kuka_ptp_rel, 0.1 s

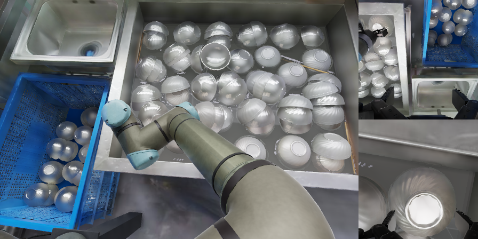R joints 128 -52 98 -138 -91 28, 420 157 114, 0 0 -100, -17 99 0, 87. L joints 73 -126 112 -104 -82 -14, 376 395 588, 48 1 -88, 0 100 1, 88. Camera 246 -47 901, 32 7 -94, 7 -100 -5

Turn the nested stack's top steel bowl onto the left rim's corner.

R: PTP_REL {A1 -0.03, A2 0.30, A3 0.03, A4 -0.32, A5 0.00, A6 -0.03}
